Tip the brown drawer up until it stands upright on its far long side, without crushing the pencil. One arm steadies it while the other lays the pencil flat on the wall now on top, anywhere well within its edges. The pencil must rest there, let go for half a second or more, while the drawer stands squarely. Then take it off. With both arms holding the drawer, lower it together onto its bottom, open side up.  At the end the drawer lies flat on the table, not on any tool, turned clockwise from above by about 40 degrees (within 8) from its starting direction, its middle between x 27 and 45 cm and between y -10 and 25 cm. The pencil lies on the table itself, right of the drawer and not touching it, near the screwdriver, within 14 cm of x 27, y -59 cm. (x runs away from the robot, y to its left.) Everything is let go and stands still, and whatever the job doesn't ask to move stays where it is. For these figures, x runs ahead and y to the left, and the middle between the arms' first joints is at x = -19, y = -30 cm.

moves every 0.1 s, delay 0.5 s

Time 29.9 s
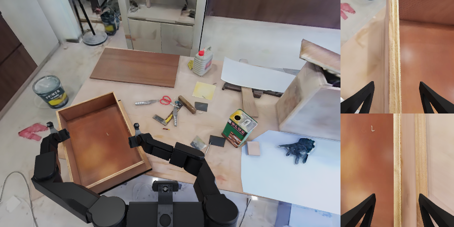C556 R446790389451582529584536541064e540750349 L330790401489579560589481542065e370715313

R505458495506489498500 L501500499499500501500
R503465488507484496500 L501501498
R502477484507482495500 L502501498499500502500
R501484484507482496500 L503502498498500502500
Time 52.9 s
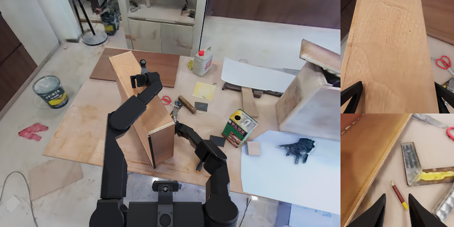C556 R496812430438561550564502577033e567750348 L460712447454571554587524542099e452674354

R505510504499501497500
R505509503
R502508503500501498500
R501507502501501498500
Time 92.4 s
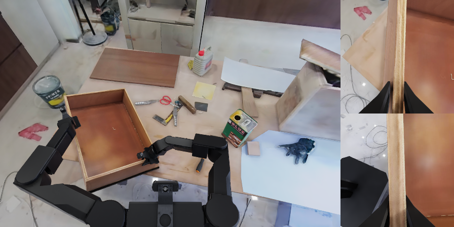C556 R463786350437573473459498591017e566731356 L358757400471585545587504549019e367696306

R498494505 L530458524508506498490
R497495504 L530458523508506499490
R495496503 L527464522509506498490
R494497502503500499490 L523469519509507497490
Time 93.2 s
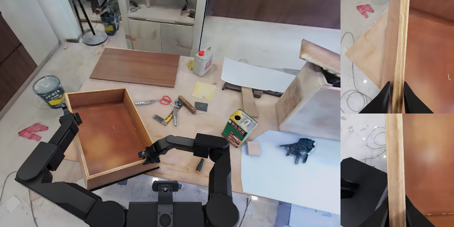C556 R464785351437572472459499591017e567730356 L361752402469585543586505551019e368694308

R499498502 L507492506
R498496503 L510485509503502499490
R497496503 L512482510504502499490
R497496503 L511482511505503499490
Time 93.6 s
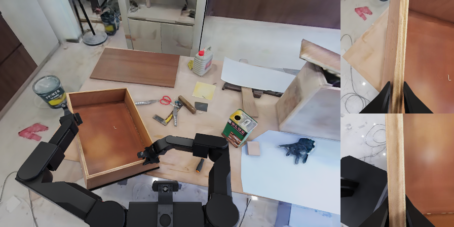C556 R464786351439575474460499592017e566730356 L361754402471585544587504550018e369694309

R498496503 L511482511505503499490
R498496503 L511482510504503499490
R494499501502501497490 L507493509506503496490
R490504498503500494490 L503504508507503493490
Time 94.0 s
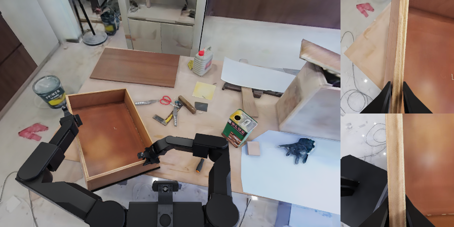C556 R464786351439575474460499591017e566730356 L360756401469586541586506551017e368695309

R488506496505499493490 L497514503507502491490
R487506496505499493490 L493515499507501490490
R487507495504499493490 L494515499507502490490
R488507496504499493490 L495514501507502490490
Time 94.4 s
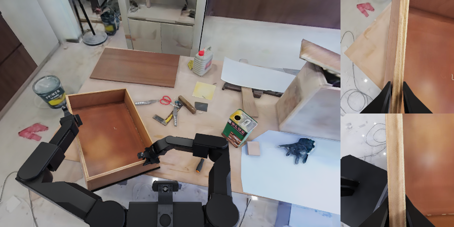C556 R464786351440575474460500592017e566730356 L360757401469586542586506551017e368695309

R488506496504499494490 L497513502507502491490
R489506497504500494490 L498511503507502491490
R490505497503500495490 L500508504507502492490
R491504498503499496490 L501505505507502493490
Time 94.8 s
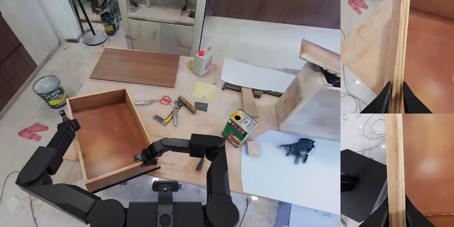C556 R461790349448583479461499592017e560729357 L355769400478586547586494551017e367700306

R492503499503499496490 L503500507507502493490
R492502499502500497490 L504498507506502493490
R493500500 L506491509506502495490
R493499501 L506489511506502495490
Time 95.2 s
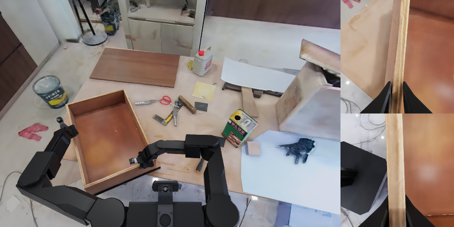C556 R459792348455588482461499592017e554729358 L351778398484585549585486550017e366703305

R500500500 L500500500500500500490
L500500500500500500490
hold
R499498500
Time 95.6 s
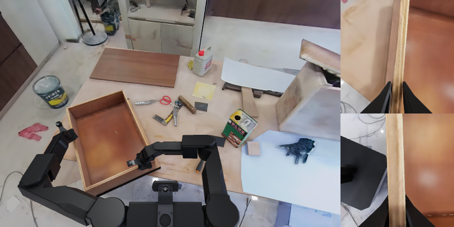C556 R457795347460590484460499592017e551729358 L349786396489586551585482550017e366706305

R499498500
R499498500
R498498500500500500514 L500500500500500500514
R499498501 L500500500500500500505
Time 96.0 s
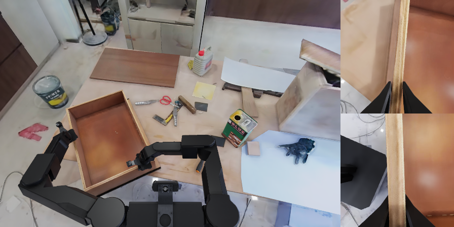C556 R457795347460590484460499592017e550729358 L349786396488586550584483551017e366706306

R498498501
R497495496500497501492 L499507495
R496496494500497501490 L499508494
R496496496500498501494 L499506495
R497496498 L499506495
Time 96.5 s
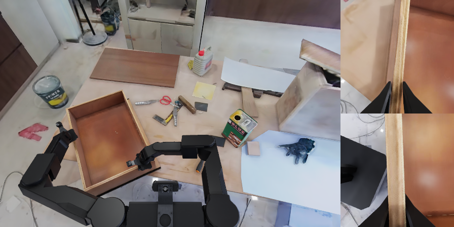C556 R458796348461591486462499593028e550729358 L349784397488585551584481550024e366706306

R498496499 L499505496
R498496500 L499503497
R498497501501500501540 L499501498499500500540
R498497501501500501540 L498500499500500500540
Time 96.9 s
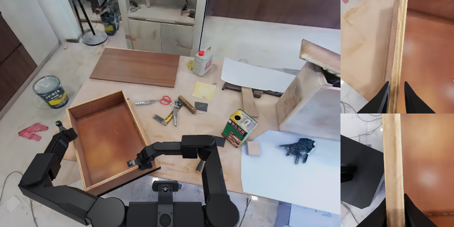C556 R458796347461591485461499592020e550729358 L349784397488585551584482551022e366706306

R499498499500499500531 L498499499500500500531
R499500498500499500511 L498500499500499500511
R499500499 L497499499
R499499498 L498500499
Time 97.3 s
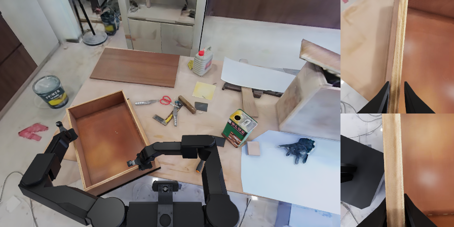C556 R458796348461591485461499592026e550729358 L349785396488586550584482551028e366706306

R499500498
hold
hold
hold
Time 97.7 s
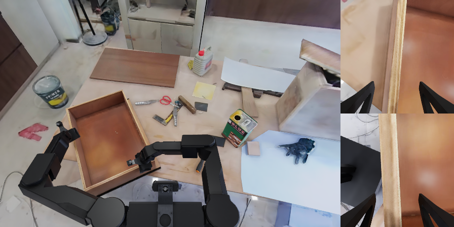C556 R458795348461591485462498592063e550728358 L349785396489586550585482550064e366706306

hold
hold
hold
hold
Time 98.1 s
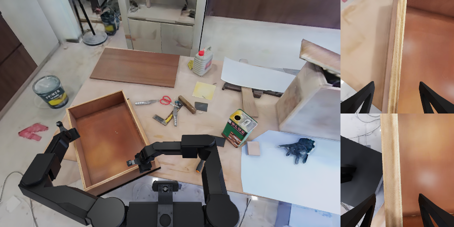C556 R457795348460591485461498592063e550728358 L349785396489586550585482550064e366706305

R502494500 L501494498
R503487501 L501487496
R506475503 L502476494
R507466506 L498464491
R510462509 L498461490
R511464509 L501462491
R510465507e517486501 L504463492
R510464507e516486500 L504463492
R508471506 L501468494
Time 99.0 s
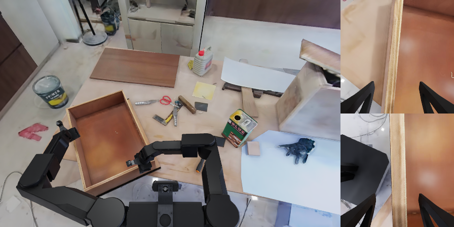C556 R458788346461591484459499591063e551724359 L350779394489586549584482551064e365704302

R507477507 L500474496
R505487505 L500484498
R504494504 L499490499
R504497504 L497493499
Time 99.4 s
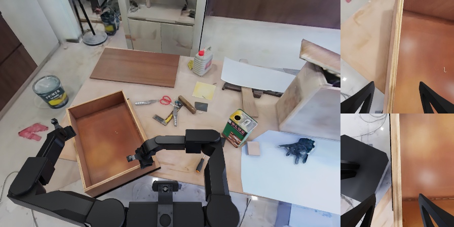C556 R461775348461591484460499592063e555717359 L351767390489587548585483551064e363699295

R504497504 L497494499
R504497504 L496493499
R503498503 L497493499
R501498501 L497494500
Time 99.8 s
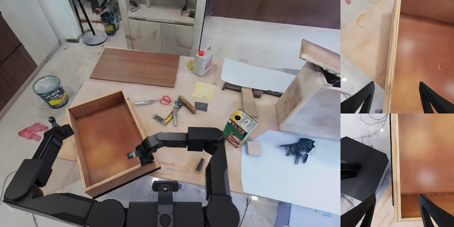C556 R462770349461591485460498592063e558714360 L352762389489586549585482550064e362698292

L499497500
hold
hold
hold
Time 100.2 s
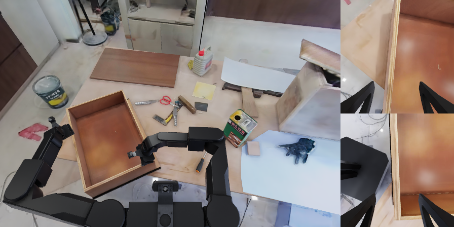C556 R463770350461591486461498592063e558714360 L351761389489586550585482550064e362698292

hold
hold
hold
hold
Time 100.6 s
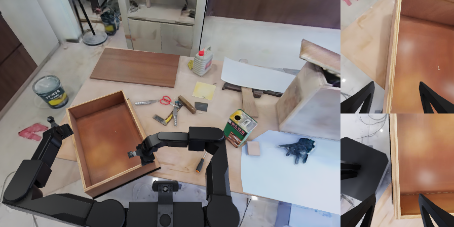C556 R463769350461591486461498592063e559714360 L351761389489586550585482550064e362698291

hold
hold
hold
hold
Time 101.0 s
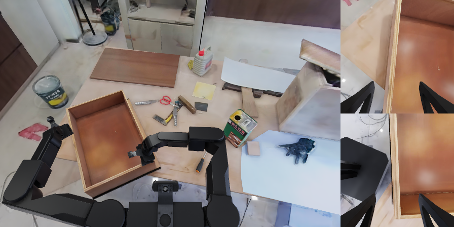C556 R463769350461591486461498592063e559714360 L351761389488586550585482550064e362698291

hold
hold
hold
hold
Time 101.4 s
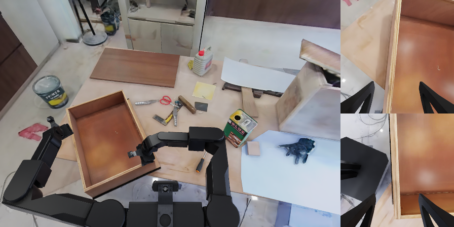C556 R463769350461591486461498592063e559714360 L351761389488586550585482550064e362698291

hold
hold
hold
hold
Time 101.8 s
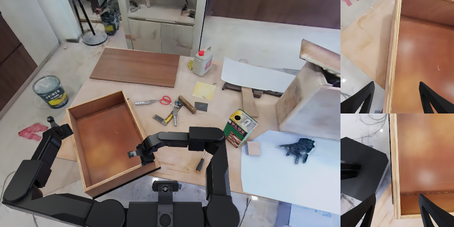C556 R463769350461591486461498592063e559714360 L351761389488586550585482550064e362698291

done
